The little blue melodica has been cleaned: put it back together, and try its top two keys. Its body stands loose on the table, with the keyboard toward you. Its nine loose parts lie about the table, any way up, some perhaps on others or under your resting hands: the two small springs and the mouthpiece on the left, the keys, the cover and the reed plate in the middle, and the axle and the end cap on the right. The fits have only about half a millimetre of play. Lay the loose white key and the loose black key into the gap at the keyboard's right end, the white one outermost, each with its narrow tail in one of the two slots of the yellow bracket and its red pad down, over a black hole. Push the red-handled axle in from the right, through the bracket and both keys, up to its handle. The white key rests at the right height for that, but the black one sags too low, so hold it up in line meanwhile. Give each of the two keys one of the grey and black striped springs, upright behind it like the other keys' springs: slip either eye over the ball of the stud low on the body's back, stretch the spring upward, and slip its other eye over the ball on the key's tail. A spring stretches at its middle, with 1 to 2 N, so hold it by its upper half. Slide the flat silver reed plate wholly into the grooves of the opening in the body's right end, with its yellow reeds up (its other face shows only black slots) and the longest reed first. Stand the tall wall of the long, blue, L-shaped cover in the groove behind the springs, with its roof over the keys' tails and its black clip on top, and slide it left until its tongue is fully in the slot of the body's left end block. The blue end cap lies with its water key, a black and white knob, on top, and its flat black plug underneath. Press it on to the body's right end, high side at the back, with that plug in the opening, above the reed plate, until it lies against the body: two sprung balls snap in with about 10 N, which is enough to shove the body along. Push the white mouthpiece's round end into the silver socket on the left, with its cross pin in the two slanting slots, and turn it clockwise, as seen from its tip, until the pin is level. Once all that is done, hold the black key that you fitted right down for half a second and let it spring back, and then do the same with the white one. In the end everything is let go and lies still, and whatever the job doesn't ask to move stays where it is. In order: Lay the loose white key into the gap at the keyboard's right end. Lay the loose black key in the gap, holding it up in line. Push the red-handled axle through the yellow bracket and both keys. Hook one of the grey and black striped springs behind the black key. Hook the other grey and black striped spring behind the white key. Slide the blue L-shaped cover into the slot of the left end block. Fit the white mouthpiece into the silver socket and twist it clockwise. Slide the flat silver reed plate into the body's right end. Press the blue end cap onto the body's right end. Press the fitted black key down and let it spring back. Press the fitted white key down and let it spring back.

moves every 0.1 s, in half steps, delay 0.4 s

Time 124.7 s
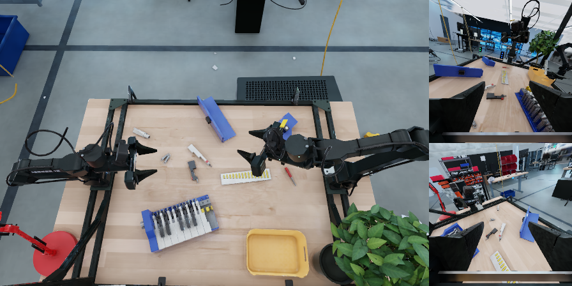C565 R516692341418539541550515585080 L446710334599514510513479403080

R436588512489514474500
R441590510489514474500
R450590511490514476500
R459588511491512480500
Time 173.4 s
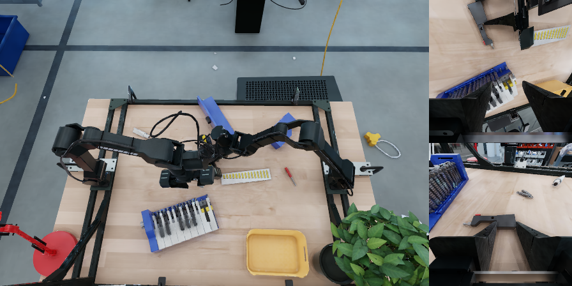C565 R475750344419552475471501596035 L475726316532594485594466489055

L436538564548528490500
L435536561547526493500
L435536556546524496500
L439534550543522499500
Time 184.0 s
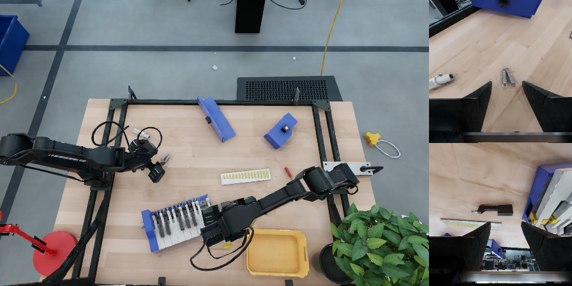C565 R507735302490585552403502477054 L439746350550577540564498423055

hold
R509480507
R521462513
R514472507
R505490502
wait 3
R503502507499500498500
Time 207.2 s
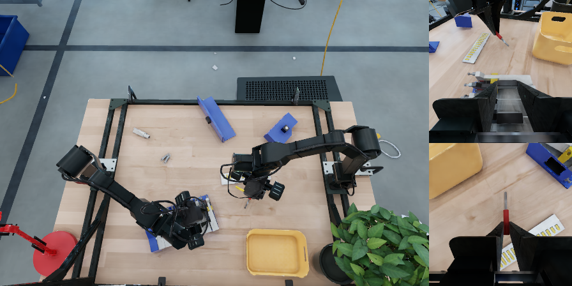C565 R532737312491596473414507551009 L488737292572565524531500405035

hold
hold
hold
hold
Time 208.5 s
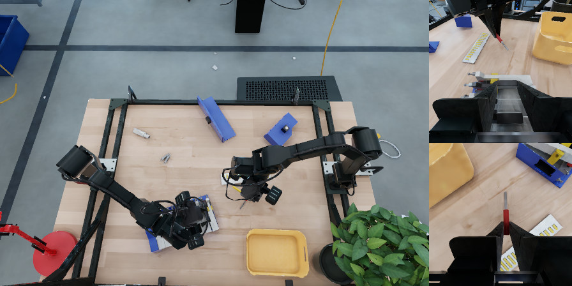C565 R528739311483595475422502562009 L488737292572565524531500405035

R458496483486542519491
R463494485486538517491
R470492487485532515491
R478492490486526513491
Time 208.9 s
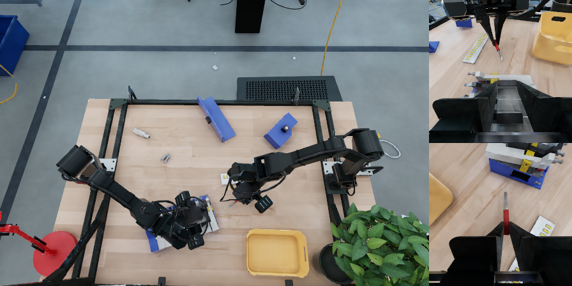C565 R519741308464591479445497583009 L488737292572565524531500405035

R489494494492516508491
R497500499497506503491
hold
hold
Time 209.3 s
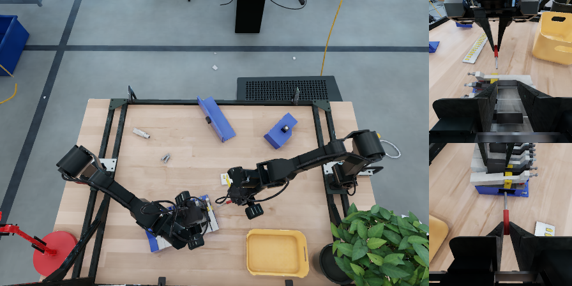C565 R513740305451585480465501594009 L488737292572565524531500405035

hold
hold
hold
hold
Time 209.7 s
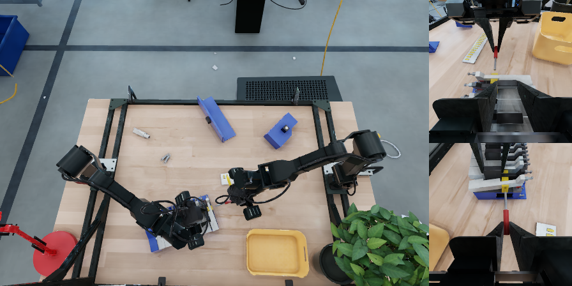C565 R513740305449584481468502595009 L488737292572565524531500405035

R497500497
R492500497
R492500497
R496502500
R496502500
R493502499
R493500499
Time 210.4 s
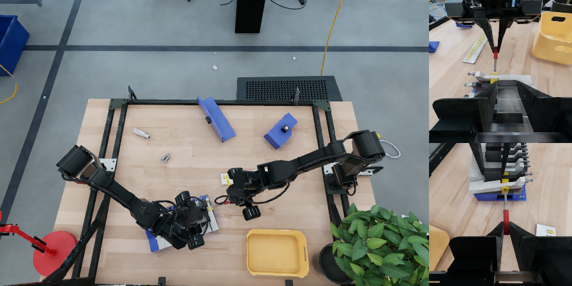C565 R511739304448583481468502595009 L488737292572565524531500405035

R497500497
R496500500
hold
R496498500
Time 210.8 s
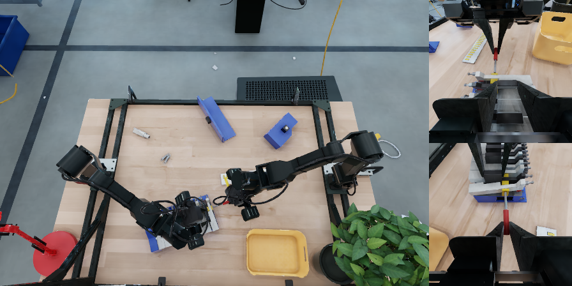C565 R510740304448583481468502595010 L488737292572565524531500405035

R495498498
R495498498
hold
hold
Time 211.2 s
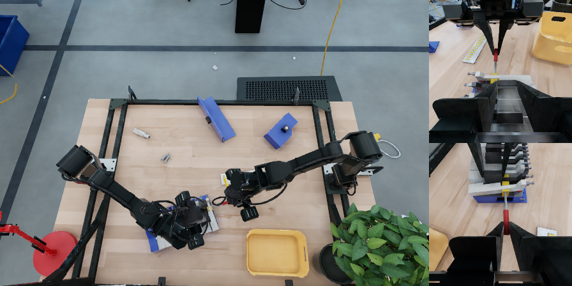C565 R510740304449584481468502595010 L488737292572565524531500405035

hold
hold
R497500499 L500500500500502500490
R492498497 L497502499
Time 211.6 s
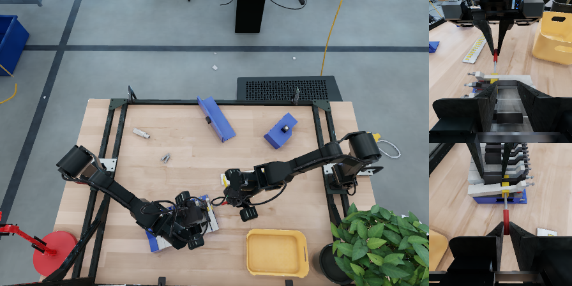C565 R509740304449584481468502595010 L488737292572565524531500405035

R495498498
R495498498
R490498498
R490500498
R490496498
R492500497
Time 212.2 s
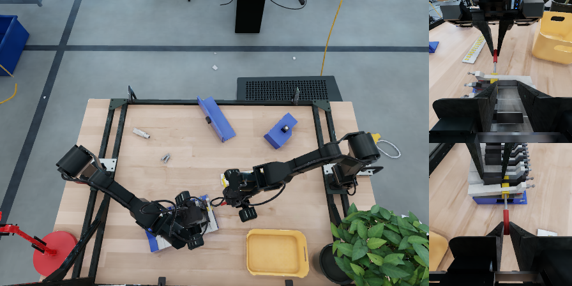C565 R509740303449584481468502595010 L488737292572565523530500405035

R488498498
R500500500 L500500500
R500500500500500500491
hold
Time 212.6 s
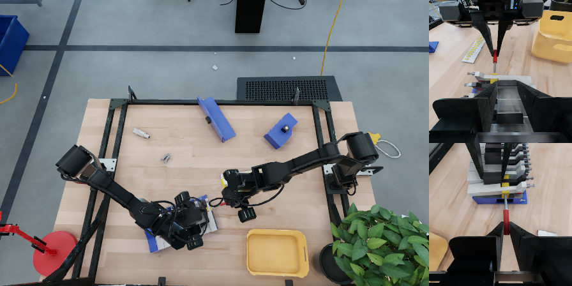C565 R508740303450585481468502595010 L488737291572565523530501405035

hold
R497496499
hold
R496496502
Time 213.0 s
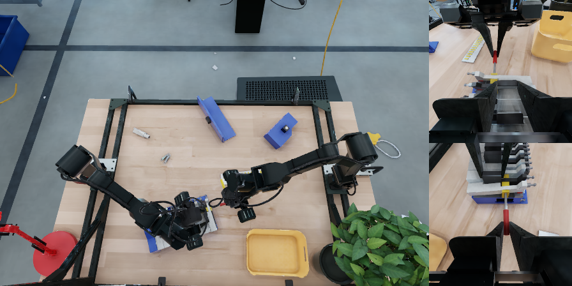C565 R508740303450585481468502595010 L487737291572565523530501405035

R496492500499500503491 L500498500
R497490497 L498500501501502502490
R497490499500500504491
R494494501
R494496502
R496496500
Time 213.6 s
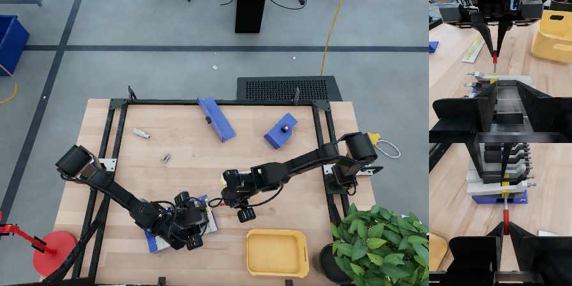C565 R508740303450585481468502595010 L487737291572565523530501405035

R496498500
R495498498
R496496495
R496494495
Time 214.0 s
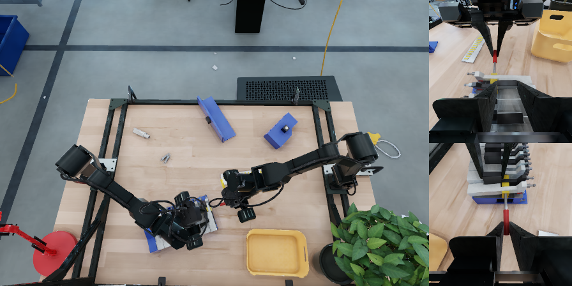C565 R508740303450584481468502595010 L487737291572566523529501404035

R497494497
R493494499
R491494499
R493496499
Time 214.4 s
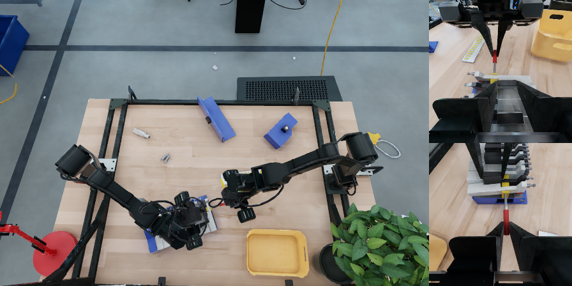C565 R507740303449584482468501595010 L487737291572566522529501404035

R493498499
R490494498
R489496496
R492496497
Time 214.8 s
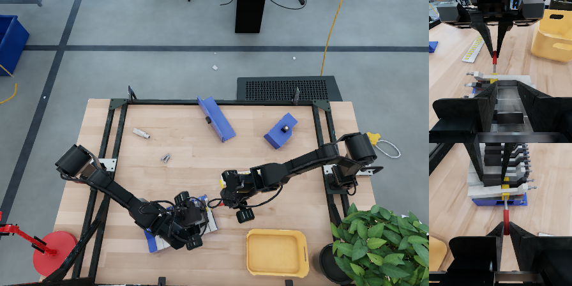C565 R506740303449584481468502595010 L487737291572566522529501404035

R490494498
R490496498
R488496497
R490494498
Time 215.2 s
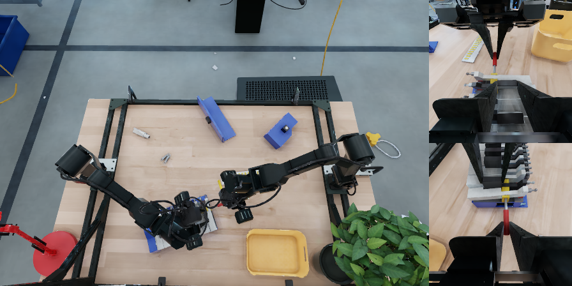C565 R505740302449584481468501595010 L487737291572566522529501404035

R493494499 L500498500
R493496499
R493496499
R496496500 L498500501
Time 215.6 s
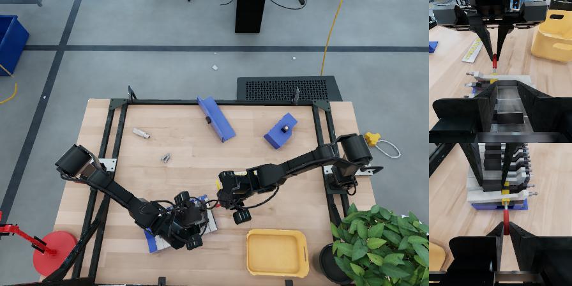C565 R504740302449584481468502595010 L487737291572566522529501404035

R497496499 L501502502
R497496499 L500502500
R497496497 L499504498
R496496502 L501502497
